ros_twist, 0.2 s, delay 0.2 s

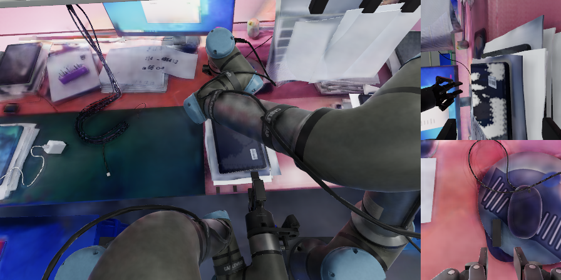R 671 -28 119, 45 -6 -89, -14 -99 0, 32. L 242 -116 126, 94 2 -34, -34 -1 -94, 88. Camera 78 5 785, 42 2 -91, 0 -100 -2

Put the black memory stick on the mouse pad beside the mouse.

right_twist: {linear: {x: -0.001, y: 0.002, z: 0.001}, angular: {x: 0.00, y: 0.00, z: 0.00}}
right_gripper: {position: 0.032}
left_twist: {linear: {x: 0.000, y: 0.000, z: 0.000}, angular: {x: 0.00, y: 0.00, z: 0.00}}
left_gripper: {position: 0.088}
